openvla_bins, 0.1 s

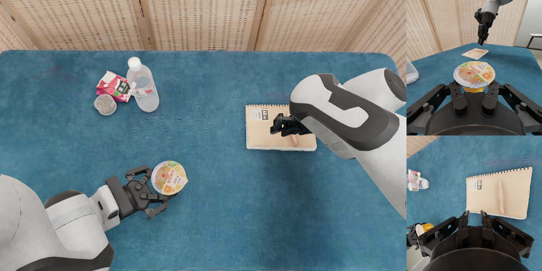R 217 -14 823, -41 24 88, 91 17 38, 31. L -97 123 798, 80 -33 50, 52 79 -31, 61. Camera 858, 0 -37 -93

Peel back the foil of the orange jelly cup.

120 134 124 129 117 134 93 128 128 128 128 128 128 64
